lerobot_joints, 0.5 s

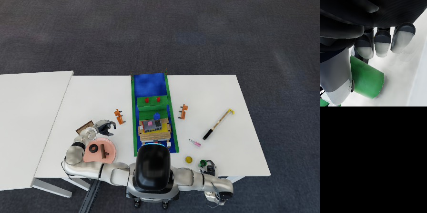R joints 6 -75 97 19 33 -63 -73, 133 -271 39, 62 66 -42, -73 68 0, 35, tips -14 -74 126, -14 -122 125, -1 -83 78, 13 -85 73, 29 -88 66. L joints -29 97 -63 6 -24 -25 -10, 263 230 121, -11 -70 -70, 99 -15 -1, 30, tips 20 69 134, 19 111 132, 19 80 82, 32 83 74, 44 86 63. Camera -161 -29 1119, 51 1 -86, 5 -100 2
{"right_j1.pos": 5.9, "right_j2.pos": -74.8, "right_j3.pos": 97.0, "right_j4.pos": 19.3, "right_j5.pos": 32.8, "right_j6.pos": -63.1, "right_j7.pos": -72.7, "right_grip.pos": 41, "right_thumb_x.pos": -13.6, "right_thumb_y.pos": -73.7, "right_thumb_z.pos": 125.6, "right_index_x.pos": -13.9, "right_index_y.pos": -121.5, "right_index_z.pos": 124.7, "right_middle_x.pos": -1.3, "right_middle_y.pos": -82.5, "right_middle_z.pos": 78.0, "right_ring_x.pos": 13.1, "right_ring_y.pos": -84.5, "right_ring_z.pos": 73.4, "right_little_x.pos": 28.5, "right_little_y.pos": -88.1, "right_little_z.pos": 66.2, "left_j1.pos": -28.6, "left_j2.pos": 96.6, "left_j3.pos": -62.7, "left_j4.pos": 6.1, "left_j5.pos": -23.5, "left_j6.pos": -24.6, "left_j7.pos": -9.8, "left_grip.pos": 34, "left_thumb_x.pos": 20.1, "left_thumb_y.pos": 68.7, "left_thumb_z.pos": 134.0, "left_index_x.pos": 18.6, "left_index_y.pos": 111.1, "left_index_z.pos": 132.4, "left_middle_x.pos": 19.5, "left_middle_y.pos": 80.0, "left_middle_z.pos": 82.4, "left_ring_x.pos": 32.2, "left_ring_y.pos": 82.6, "left_ring_z.pos": 74.4, "left_little_x.pos": 44.3, "left_little_y.pos": 85.6, "left_little_z.pos": 63.1}

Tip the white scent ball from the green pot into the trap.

{"right_j1.pos": -10.6, "right_j2.pos": -82.7, "right_j3.pos": 94.1, "right_j4.pos": -6.2, "right_j5.pos": 30.5, "right_j6.pos": -33.3, "right_j7.pos": -74.3, "right_grip.pos": 0, "right_thumb_x.pos": -13.7, "right_thumb_y.pos": -73.7, "right_thumb_z.pos": 125.6, "right_index_x.pos": -13.8, "right_index_y.pos": -121.2, "right_index_z.pos": 124.7, "right_middle_x.pos": -1.3, "right_middle_y.pos": -82.5, "right_middle_z.pos": 78.0, "right_ring_x.pos": 13.1, "right_ring_y.pos": -84.5, "right_ring_z.pos": 73.4, "right_little_x.pos": 28.5, "right_little_y.pos": -88.1, "right_little_z.pos": 66.2, "left_j1.pos": -28.6, "left_j2.pos": 96.6, "left_j3.pos": -62.7, "left_j4.pos": 6.1, "left_j5.pos": -23.5, "left_j6.pos": -24.6, "left_j7.pos": -9.8, "left_grip.pos": 39, "left_thumb_x.pos": 20.3, "left_thumb_y.pos": 69.6, "left_thumb_z.pos": 133.7, "left_index_x.pos": 18.7, "left_index_y.pos": 110.4, "left_index_z.pos": 132.2, "left_middle_x.pos": 19.5, "left_middle_y.pos": 80.0, "left_middle_z.pos": 82.4, "left_ring_x.pos": 32.1, "left_ring_y.pos": 82.6, "left_ring_z.pos": 74.4, "left_little_x.pos": 44.3, "left_little_y.pos": 85.6, "left_little_z.pos": 63.1}
